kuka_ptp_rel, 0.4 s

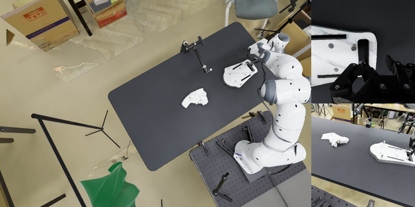R joints -19 49 -24 -93 22 136 125, 527 -441 46, -2 -3 -100, 4 -100 3, 44. Camera 329 530 1300, 20 -10 -97, -45 -89 0

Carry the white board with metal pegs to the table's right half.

PTP_REL {A1 1.97, A2 -6.53, A3 -2.85, A4 -0.19, A5 -2.42, A6 -6.12, A7 0.90}
GRIP(83.6)
